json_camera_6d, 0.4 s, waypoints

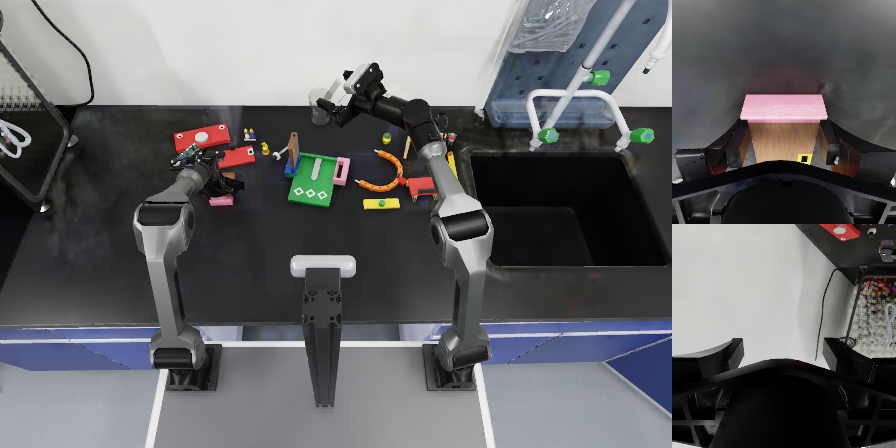R 0 -310 956, -76 -43 48, -59 77 -25, 81. L -339 -92 1227, -3 18 98, -100 4 -4, 64. Camera 1038, 2 -50 -87
{"right": {"position": [0.000, -0.310, 0.956], "rotation": [0.264, 0.472, 0.841, -0.591, 0.769, -0.245], "gripper": 0.081}, "left": {"position": [-0.339, -0.092, 1.227], "rotation": [0.046, 0.982, -0.182, -0.998, 0.039, -0.041], "gripper": 0.064}}

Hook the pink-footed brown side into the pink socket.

{"right": {"position": [0.000, -0.310, 0.955], "rotation": [0.264, 0.472, 0.841, -0.592, 0.768, -0.246], "gripper": 0.082}, "left": {"position": [-0.338, -0.103, 1.207], "rotation": [0.046, 0.984, -0.173, -0.998, 0.039, -0.041], "gripper": 0.022}}
